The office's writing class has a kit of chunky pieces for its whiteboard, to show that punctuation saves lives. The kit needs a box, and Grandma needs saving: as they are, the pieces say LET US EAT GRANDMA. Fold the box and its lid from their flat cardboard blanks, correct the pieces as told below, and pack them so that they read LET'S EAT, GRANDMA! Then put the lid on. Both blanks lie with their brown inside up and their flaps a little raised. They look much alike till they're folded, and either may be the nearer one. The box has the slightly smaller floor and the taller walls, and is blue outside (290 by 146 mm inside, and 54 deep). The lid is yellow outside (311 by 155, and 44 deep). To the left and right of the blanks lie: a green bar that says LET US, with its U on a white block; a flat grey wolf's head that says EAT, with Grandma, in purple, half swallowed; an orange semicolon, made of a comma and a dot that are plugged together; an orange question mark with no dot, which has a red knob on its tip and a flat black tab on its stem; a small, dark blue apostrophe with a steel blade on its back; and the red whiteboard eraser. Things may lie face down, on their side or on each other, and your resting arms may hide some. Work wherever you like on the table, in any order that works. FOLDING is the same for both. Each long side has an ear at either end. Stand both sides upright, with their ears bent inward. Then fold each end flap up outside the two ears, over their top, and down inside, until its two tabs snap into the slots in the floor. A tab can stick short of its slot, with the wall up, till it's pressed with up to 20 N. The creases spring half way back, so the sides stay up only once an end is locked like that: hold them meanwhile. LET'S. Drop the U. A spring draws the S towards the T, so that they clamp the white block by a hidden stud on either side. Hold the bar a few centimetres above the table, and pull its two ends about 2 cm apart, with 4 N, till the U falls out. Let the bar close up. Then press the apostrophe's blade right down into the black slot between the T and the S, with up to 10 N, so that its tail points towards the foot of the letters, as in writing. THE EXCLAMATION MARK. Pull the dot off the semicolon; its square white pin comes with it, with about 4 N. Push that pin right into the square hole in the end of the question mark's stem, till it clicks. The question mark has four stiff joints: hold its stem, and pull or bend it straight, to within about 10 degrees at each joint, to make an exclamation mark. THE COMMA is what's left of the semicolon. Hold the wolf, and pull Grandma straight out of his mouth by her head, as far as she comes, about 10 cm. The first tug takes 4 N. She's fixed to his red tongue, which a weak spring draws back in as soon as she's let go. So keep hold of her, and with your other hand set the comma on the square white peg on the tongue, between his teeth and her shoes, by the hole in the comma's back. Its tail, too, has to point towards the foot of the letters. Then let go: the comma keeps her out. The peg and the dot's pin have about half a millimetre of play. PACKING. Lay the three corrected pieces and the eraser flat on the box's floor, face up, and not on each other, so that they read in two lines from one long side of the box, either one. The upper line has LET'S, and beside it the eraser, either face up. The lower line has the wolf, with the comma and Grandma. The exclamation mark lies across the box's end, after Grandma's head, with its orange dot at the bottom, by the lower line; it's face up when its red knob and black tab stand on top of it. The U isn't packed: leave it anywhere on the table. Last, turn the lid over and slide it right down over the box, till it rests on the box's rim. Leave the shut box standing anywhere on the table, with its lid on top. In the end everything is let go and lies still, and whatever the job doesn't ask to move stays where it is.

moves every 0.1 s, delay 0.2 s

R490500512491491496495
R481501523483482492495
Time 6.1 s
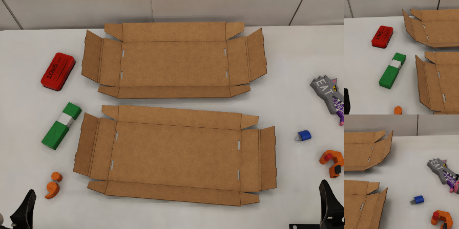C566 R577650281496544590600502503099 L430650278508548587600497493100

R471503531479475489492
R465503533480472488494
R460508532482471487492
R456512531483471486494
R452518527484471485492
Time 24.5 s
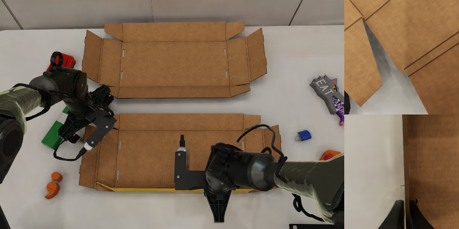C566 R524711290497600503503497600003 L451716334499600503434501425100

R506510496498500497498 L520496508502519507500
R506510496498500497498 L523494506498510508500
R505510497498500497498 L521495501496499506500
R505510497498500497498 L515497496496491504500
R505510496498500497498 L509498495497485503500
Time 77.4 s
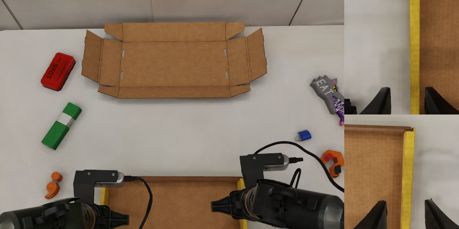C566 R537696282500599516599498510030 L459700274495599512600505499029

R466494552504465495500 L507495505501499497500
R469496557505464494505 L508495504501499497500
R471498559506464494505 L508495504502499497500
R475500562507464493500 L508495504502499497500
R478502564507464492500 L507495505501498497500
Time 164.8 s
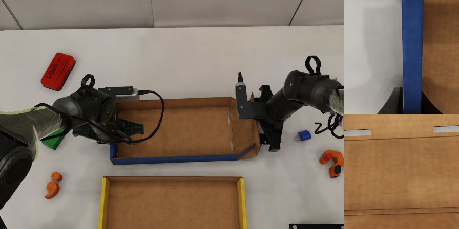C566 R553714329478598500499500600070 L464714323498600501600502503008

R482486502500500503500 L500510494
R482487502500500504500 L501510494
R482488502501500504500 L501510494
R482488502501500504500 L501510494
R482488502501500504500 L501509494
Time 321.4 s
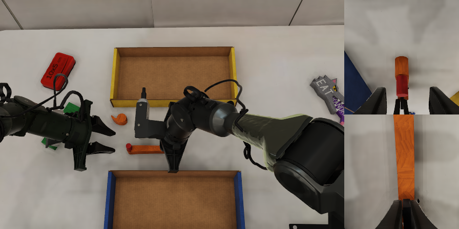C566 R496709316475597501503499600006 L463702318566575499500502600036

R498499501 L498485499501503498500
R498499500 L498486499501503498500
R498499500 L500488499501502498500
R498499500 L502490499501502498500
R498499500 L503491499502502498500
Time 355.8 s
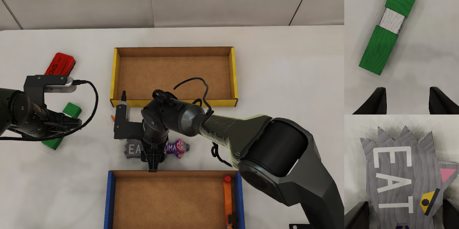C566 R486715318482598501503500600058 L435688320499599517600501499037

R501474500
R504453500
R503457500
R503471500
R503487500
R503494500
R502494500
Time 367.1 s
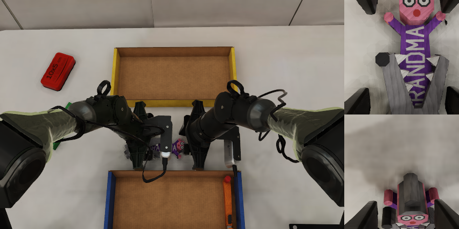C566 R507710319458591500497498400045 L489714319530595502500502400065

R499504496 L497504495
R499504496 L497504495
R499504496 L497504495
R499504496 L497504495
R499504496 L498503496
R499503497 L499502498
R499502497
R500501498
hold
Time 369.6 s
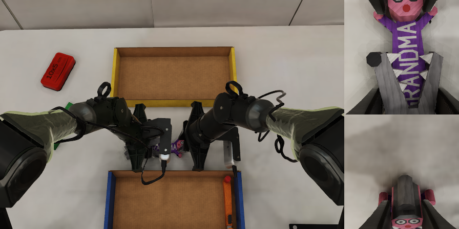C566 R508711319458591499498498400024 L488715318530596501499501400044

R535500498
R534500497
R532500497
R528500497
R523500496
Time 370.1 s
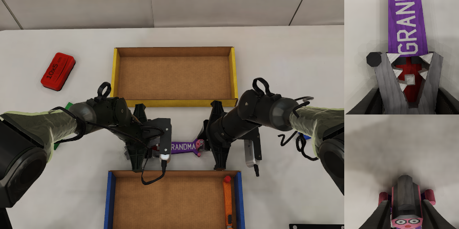C566 R521711319458591499498498400024 L488715318530596501499501400044

R515500496
R513500496
R512500496
R512500496
R512500496
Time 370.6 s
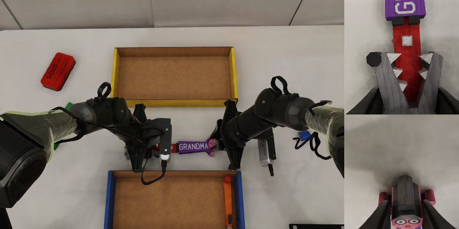C566 R527711319458591499498498400024 L488715318530596501499501400044

R512500496
R512500495
R510500495
R506500495
R504500495
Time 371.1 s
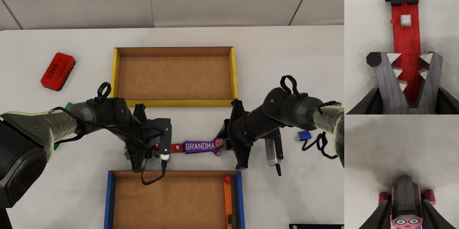C566 R531711319458591499498498400024 L488715318530596501499501400044

R504500495
R504500495
R504500495
R504500495
R503500496
R502499498
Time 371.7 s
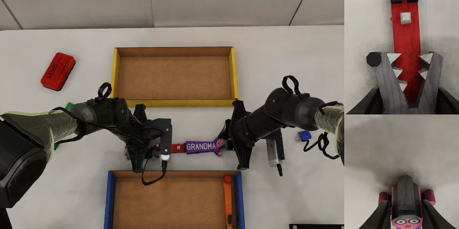C566 R531711319457590499498498400024 L489715317530596501499501400044

R502500498
R501500498
R501499498
R501499498
R501500498
R501500498
R501500498
R501500498
R501500498
R501499499
R501500500 L500500500
R500500500
L500500500500501500520
L500500500500501500520
L500500500500501500517
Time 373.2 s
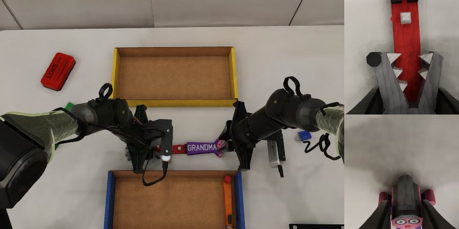C566 R532711318457590499498498400024 L488715318530595501500501400053

L504499497
L505499495500503500500
L505499496
L503490496
L502482496
L502477496
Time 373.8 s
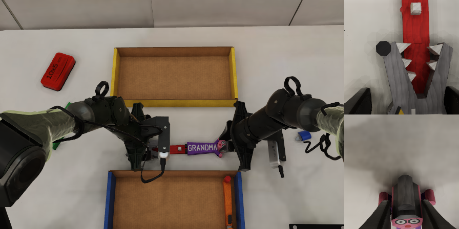C566 R532711318457590499498498400024 L487714319529596501502501400062

L503480496500503500500
L503482497501503499500
L503483498501503499500
L503483498501503499500
L503484497
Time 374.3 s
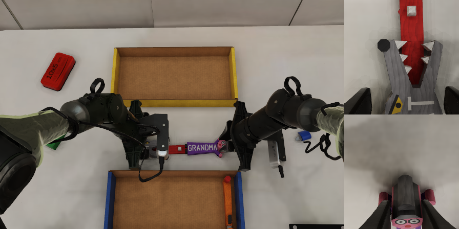C566 R532711318457590499498497400024 L486709318529596502501501400062

L504484497
L504484498
L504484498
L504487498
L504490498
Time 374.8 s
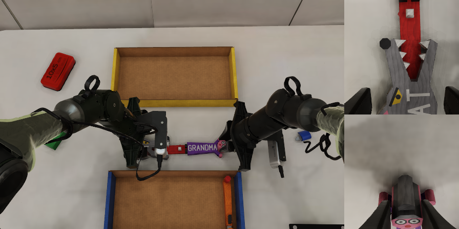C566 R532711318457590498498497400024 L486705318529596501501501400062

L504493498
L504493498
L505493499
L505493498
L505493498
L505494498
L505493498
L505493498
L505493498
L505493498
L505493498
L504495499
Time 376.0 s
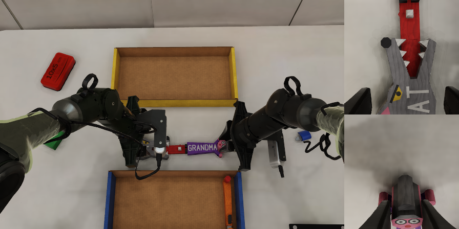C566 R532711318457590498498497400024 L486703318530596501501501400062

L503497499
L502499498
L502499498
L502499498
L502500498
L502500498
L502500498
L502500498
L502500498
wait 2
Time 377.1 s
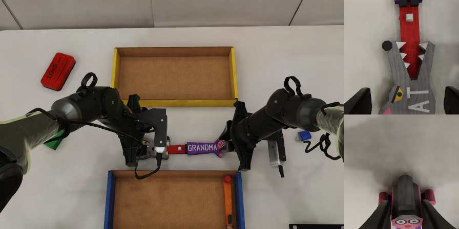C566 R532711318457590498498497400024 L486702318530595501500502400062

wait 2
L490498512500500503494
L481497524500500507494
L478497527499499508500
L472500528498497509493
L470501525498497509493
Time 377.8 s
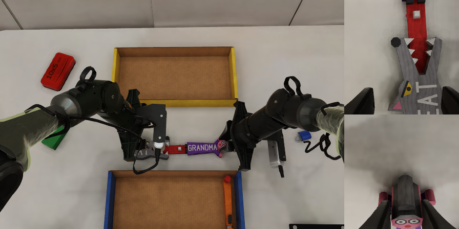C566 R532711318457590498498497400024 L482700325525597502498503400056

L471501523498497509500
L479503515498497507500
L482503511498497506493
L484504510498497505493
L484503510499497505500
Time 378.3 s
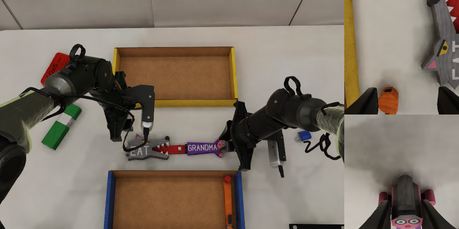C566 R532711318457590498498497400024 L474699332515599502500502400047

L485503510499497504500
L487504508499497504500
L488504507499498503500
L489504506499498503500
L489504506498498503500
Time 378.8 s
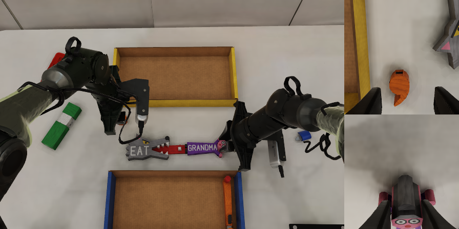C566 R532711318457590498498497400024 L470699336511599503501503400045

L490503506498498503500
L492504504499498502500
L494504502
L496505501
L496505501
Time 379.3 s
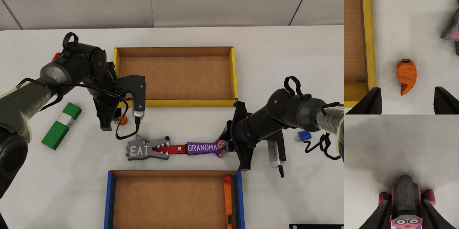C566 R532711318457590498498497400024 L468699337508600503501502400045

L497504501
L497505500
L497505501
L497505500
L497505500
L497505501
L497505501
L497505500
L497505500
L497504501
L498516500499496501500
L500524500499494501500
L500528499498494501500
L500527500499495500500
L501524499
L501521499
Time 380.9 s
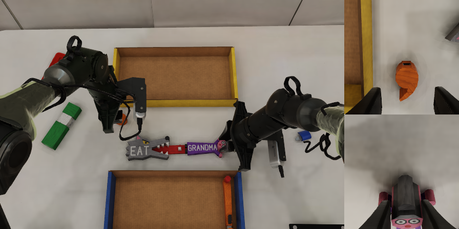C566 R532711318457590498498497400024 L467704337507600502506501400045

L502518499
L502516498
L502516498
L502513498
L501513498
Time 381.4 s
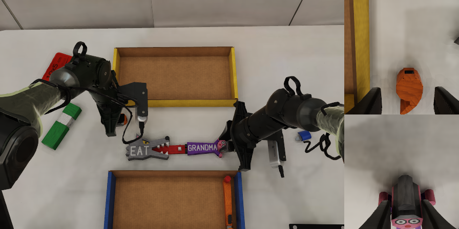C566 R532711318457590498498497400024 L467710338507600502506502400045

L501514498
L501512497
L501510497
L501507497
L501507498
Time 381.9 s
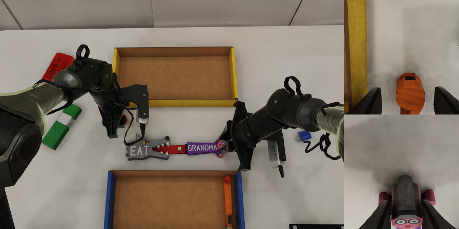C566 R532711318457590498498497400024 L468712338507600502507502400045

L501507498
L501507498
L501506498
L501506498
L501505498
L500504498
L500504498
L500504498
L500503498
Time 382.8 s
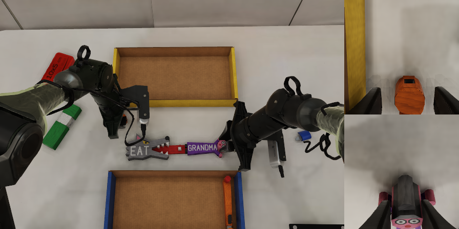C566 R532711318457590498498497400024 L468713337508600502507501400045

L500503499
L500503499
L500502499
L500502499
L500502499
L500502499
L500502499
L500502499
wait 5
L500500500500500500460
L500500500500500500460
L500500500500500500471
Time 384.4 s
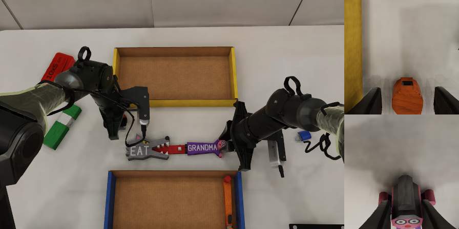C566 R532711318457590498498497400024 L468713337508600502508501400027

L500500500500500500478
L500500500500500500478
L500500500500500500478
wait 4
L502486498
L505473497
L513470494500488500490
L520472493500476500490
L526482490501467500490
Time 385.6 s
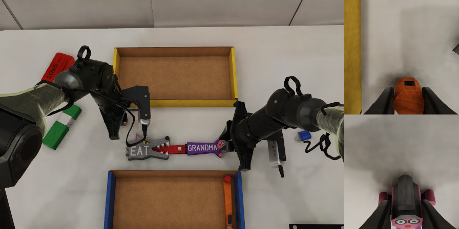C566 R532711318457590498498497400024 L471708335508600501515500401023

L528488488501464500490
L530492488501463499490
L530494487501462499490
L530494488502462499490
L531494489502462500490
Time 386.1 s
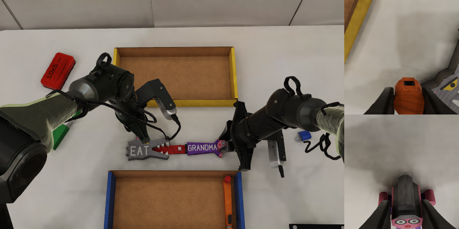C566 R532711318457590498498497400024 L482706330506600503557499418023

L531494489502462500490
L532493490502462499490
L531495489501462499490
L531496488501463500490
L529497489500463500490
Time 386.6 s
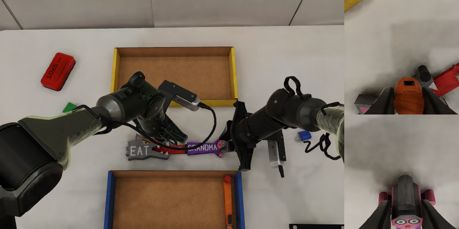C566 R532711318457590498498497400024 L497705323504600507593499463023

L527499490500462501490
L518505494501474501490
L510512498501487501490
L503509502501497501490
L501503504
